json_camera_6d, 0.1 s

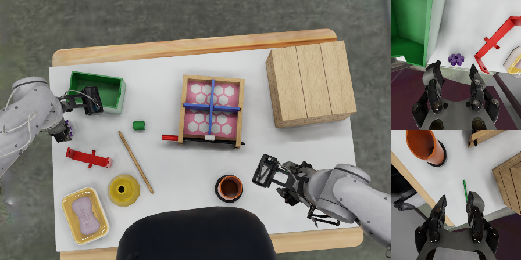R 215 122 1223, -31 0 95, 43 -89 14, 48. L -337 -11 1307, 0 17 99, 30 94 -17, 64. Camera 1345, 0 -17 -99
{"right": {"position": [0.215, 0.122, 1.223], "rotation": [-0.849, -0.447, -0.280, 0.425, -0.895, 0.137], "gripper": 0.048}, "left": {"position": [-0.337, -0.011, 1.307], "rotation": [0.954, -0.297, 0.047, 0.300, 0.939, -0.165], "gripper": 0.064}}

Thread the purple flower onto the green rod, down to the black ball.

{"right": {"position": [0.249, 0.117, 1.233], "rotation": [-0.882, -0.418, -0.216, 0.400, -0.908, 0.123], "gripper": 0.034}, "left": {"position": [-0.337, -0.011, 1.307], "rotation": [0.954, -0.295, 0.047, 0.299, 0.940, -0.166], "gripper": 0.064}}
